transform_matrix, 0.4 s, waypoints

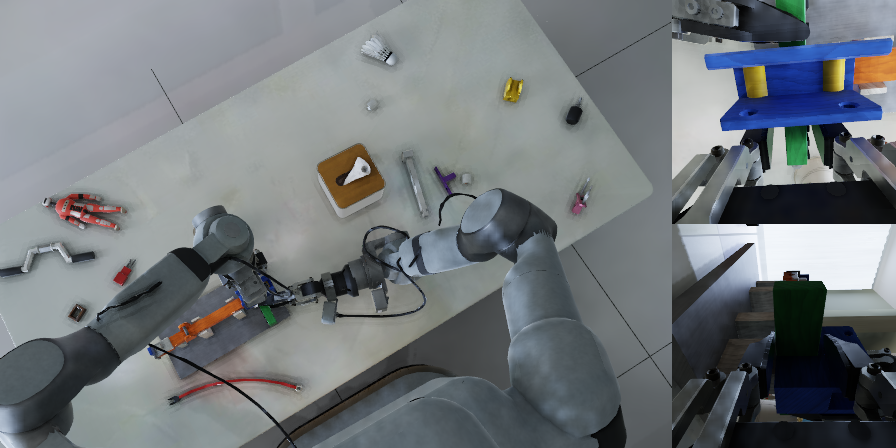R 350 53 80, 23 97 0, 1 -1 100, 42. L 413 53 76, 1 -1 -100, -2 100 -1, 29. Camera 143 0 1365, 21 -12 -97, -48 -88 0
right matrix: -0.974 0.009 0.227 0.350 0.227 -0.007 0.974 0.053 0.010 1.000 0.004 0.080; gripper: 0.042
left matrix: -1.000 -0.020 0.006 0.413 -0.020 1.000 -0.009 0.053 -0.006 -0.009 -1.000 0.076; gripper: 0.029

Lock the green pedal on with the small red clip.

right matrix: -0.974 0.012 0.224 0.349 0.224 -0.004 0.975 0.050 0.012 1.000 0.001 0.079; gripper: 0.043
left matrix: -1.000 -0.024 0.011 0.415 -0.024 1.000 -0.002 0.056 -0.010 -0.003 -1.000 0.078
